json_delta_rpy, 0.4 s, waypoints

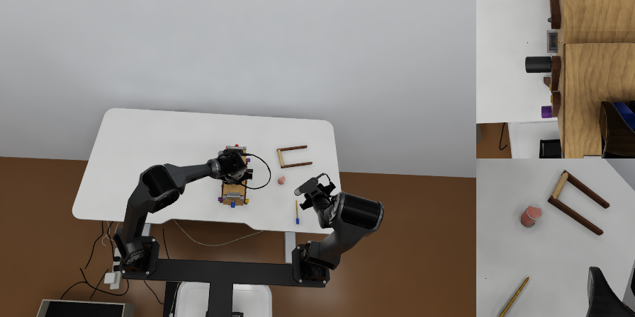R 272 -318 190, 72 8 -69, 50 -75 44, 28. L 283 -16 190, 12 -8 -99, -1 -100 8, 15. Camera -146 -27 1200, 47 0 -89, 5 -100 2

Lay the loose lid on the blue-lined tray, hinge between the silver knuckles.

{"right": {"position": {"x": -0.4, "y": 0.8, "z": -0.2}, "rotation": {"roll": 0.3, "pitch": -0.1, "yaw": 0.4}, "grip": 0.29}, "left": {"position": {"x": -3.0, "y": 4.5, "z": -0.9}, "rotation": {"roll": -1.0, "pitch": -0.8, "yaw": 0.3}, "grip": 0.00}}
